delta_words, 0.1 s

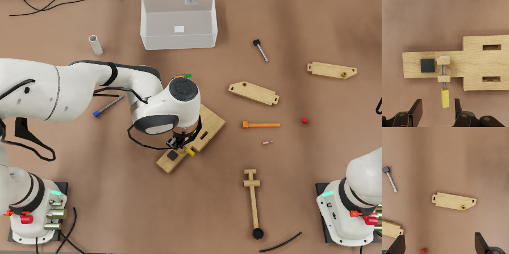R 552 715 826, 1 100 5, 100 -1 0, 88. L -31 990 408, 0 100 1, 66 -1 75, 44. Camera 1154, -1 91 42, 100 1 0

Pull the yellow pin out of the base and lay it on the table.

R right 0 open 1 L right 1 down 4 near 1 tipaway 0 close 12
